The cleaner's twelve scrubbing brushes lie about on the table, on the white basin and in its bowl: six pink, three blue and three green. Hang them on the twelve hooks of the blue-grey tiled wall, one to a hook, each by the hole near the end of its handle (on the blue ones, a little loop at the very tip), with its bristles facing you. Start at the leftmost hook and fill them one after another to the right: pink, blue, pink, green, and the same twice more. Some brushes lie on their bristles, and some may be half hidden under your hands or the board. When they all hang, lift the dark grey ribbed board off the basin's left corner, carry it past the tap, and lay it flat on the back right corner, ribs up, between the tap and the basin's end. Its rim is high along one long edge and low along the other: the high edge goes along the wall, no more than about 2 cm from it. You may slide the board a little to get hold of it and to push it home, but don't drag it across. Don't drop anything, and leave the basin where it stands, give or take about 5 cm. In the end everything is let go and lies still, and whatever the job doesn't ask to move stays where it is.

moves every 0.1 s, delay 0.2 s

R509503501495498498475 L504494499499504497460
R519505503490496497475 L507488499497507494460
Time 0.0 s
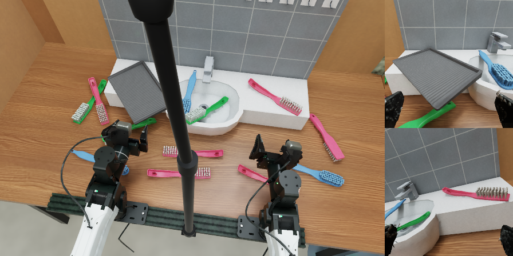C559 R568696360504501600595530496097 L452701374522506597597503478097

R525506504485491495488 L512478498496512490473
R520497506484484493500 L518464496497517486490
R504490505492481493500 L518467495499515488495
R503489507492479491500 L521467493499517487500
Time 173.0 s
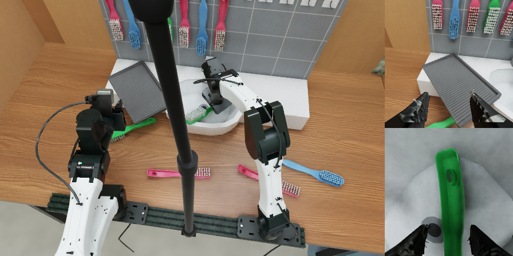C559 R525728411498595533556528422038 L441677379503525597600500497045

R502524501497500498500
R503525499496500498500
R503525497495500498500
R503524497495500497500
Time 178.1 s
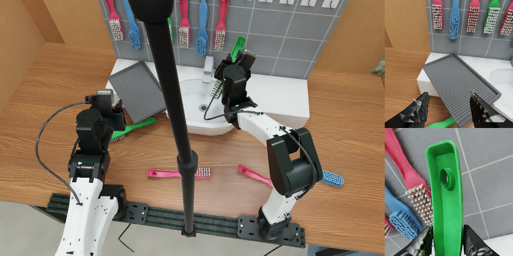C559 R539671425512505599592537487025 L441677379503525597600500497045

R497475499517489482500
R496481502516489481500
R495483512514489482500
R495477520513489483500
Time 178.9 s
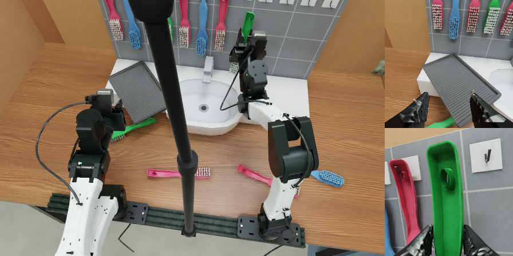C559 R545648434497467594599512507025 L441677379503525597600500497045

R490497499500495497500
R491499498500496498500
R492497498501497498500
R493498498501497498500
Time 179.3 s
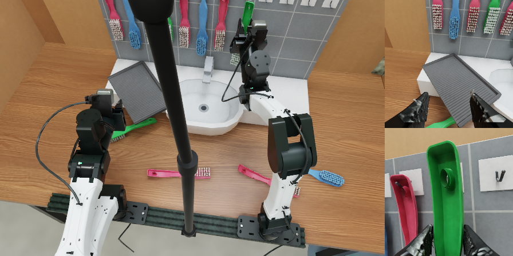C559 R544644437494465594599510510025 L441677379503525597600500497045

R494497501
R496496504
R498495507
R499497505
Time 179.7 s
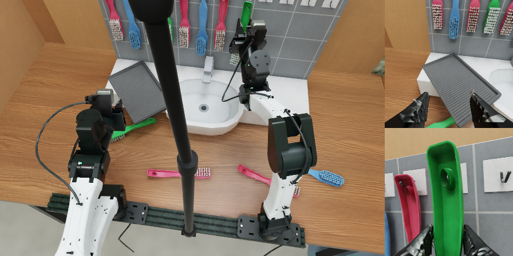C559 R543643438492465593599508512026 L441677379503525597600500497045

R500499503
hold
hold
hold
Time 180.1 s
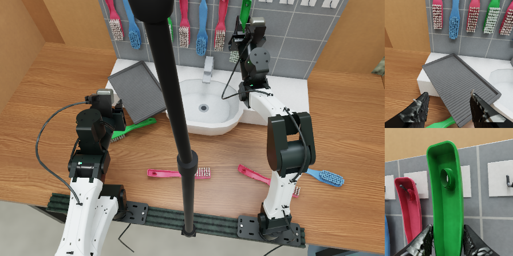C559 R543642439491464593599508513026 L441677379503525597600500497045

R500500503
R500500506
R500501506
R500501506
R499501507
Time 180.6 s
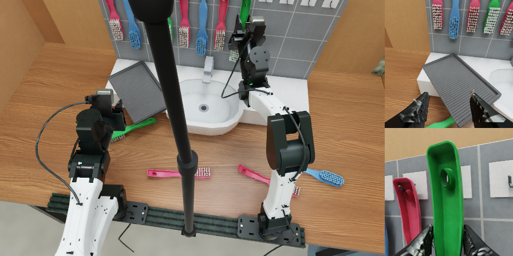C559 R542642440491464593599508513026 L441677379503525597600500497045

R499500506
R499501506501500500500
R500502507
R500501505
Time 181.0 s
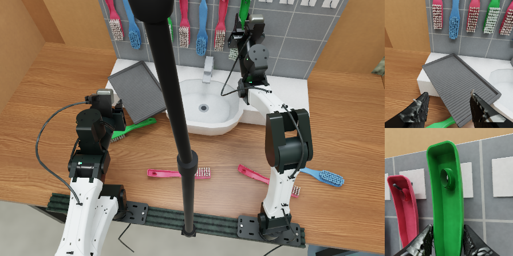C559 R542643443491464593599508513026 L441677379503525597600500497045

R502502505
R503502505501501500500
R502502505
R502503505
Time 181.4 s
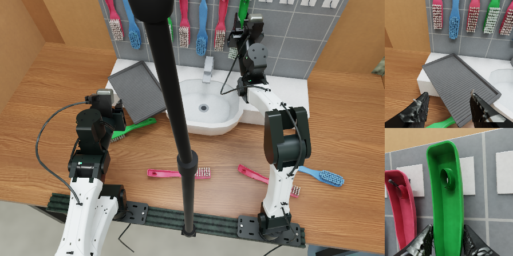C559 R542644445490464593599507513026 L441677379503525597600500497045

R502503505500501500500
R502502504
R502501502
hold
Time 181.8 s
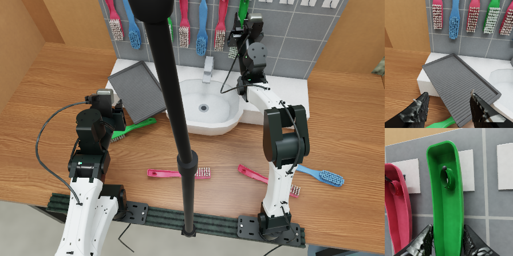C559 R542645447491465593599507513026 L441677379503525597600500497045

hold
hold
R501500501501501500518
R501500501500501500518
R501500500500501500510
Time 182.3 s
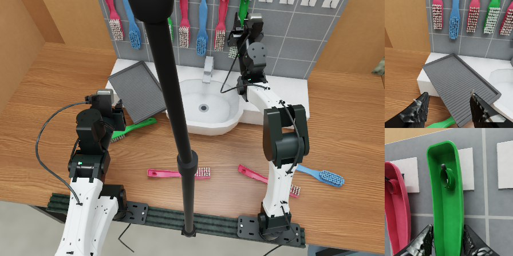C559 R543645447491465593599507513029 L441677379503525597600500497045

hold
hold
hold
hold
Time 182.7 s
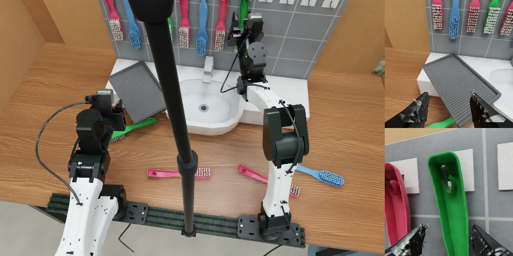C559 R543645447491464593599507513043 L441677379503525597600500497045

hold
hold
hold
hold
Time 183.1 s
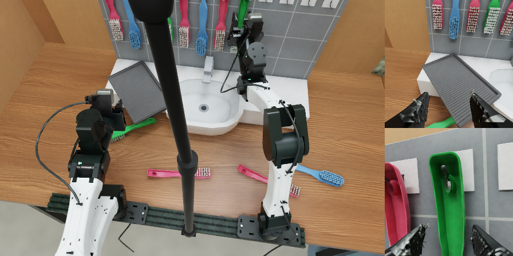C559 R543645447491464593599507513043 L441677379503525597600500497045

hold
hold
hold
R498501485 L496500499499498500500
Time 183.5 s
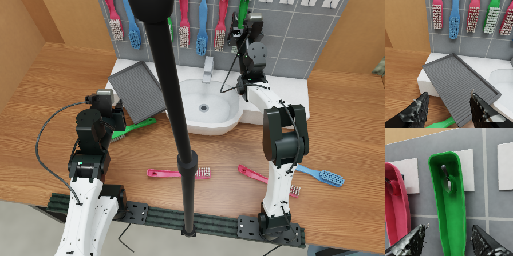C559 R543645447491464593599507513043 L441677379503525597600500497045

R495501471 L491500498499496500500
R492504459497498497517 L488499498500494500500
R485496452497496494517 L489497498501495500500
R481491452498494493508 L490497497501495500500
R476501456495491490500 L485497496501493500500
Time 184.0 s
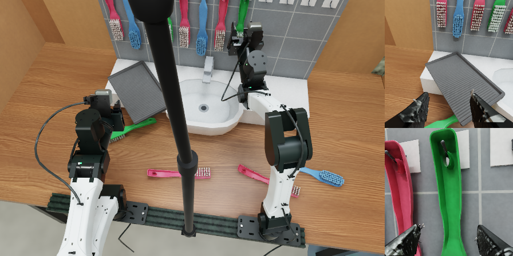C559 R543651441491470595599506511055 L439677379500526597600500500045

R473513461491489486500 L480498495500491500500
R476512472493489488500 L483498496500492500500
R474510470494488488500 L483498496500492500500
R473513466492487486500 L481496495501491501500
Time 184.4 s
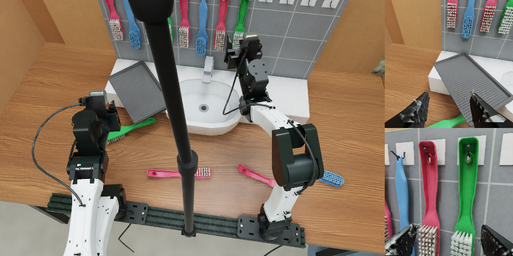C559 R538653430483480597599497516059 L434677378494526596600500506045

R475509470494488489500 L484496495501493501500
R474506468495487488500 L483496495501492501500
R473513466492487487500 L481497495501491500500
R476512470494489489500 L485497495501493500500
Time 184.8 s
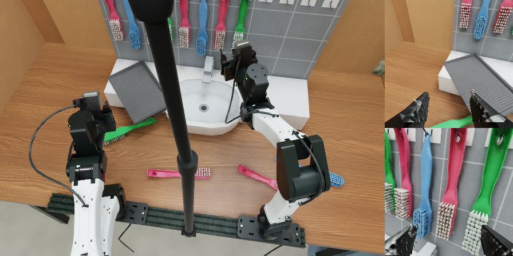C559 R532659423473493596596488526059 L429677377486526596599500514045

R475509469495488489500 L484497495501492500500
R475515466492487487500 L482498494500492501500
R479512471494488490500 L484498495500493501500
R477509469495488489500 L484498495500493500500
